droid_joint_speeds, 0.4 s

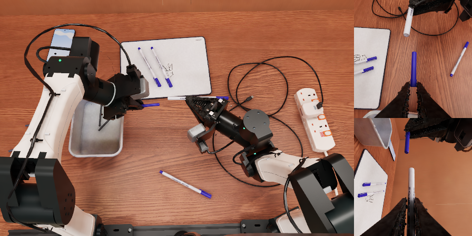R joints 24 92 23 66 -31 -89, 326 -18 182, 60 80 -4, 6 0 100, 8. L joints -4 98 81 -67 41 80, 320 115 181, 2 -66 -75, -100 -6 3, 7. Camera 7 24 905, 35 -1 -93, -3 -100 0

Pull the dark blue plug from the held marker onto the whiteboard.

[0.00, 0.00, 0.00, 0.00, -0.01, 0.00, 0.98, 0.03, 0.00, 0.00, -0.02, 0.01, 0.04, 0.99]
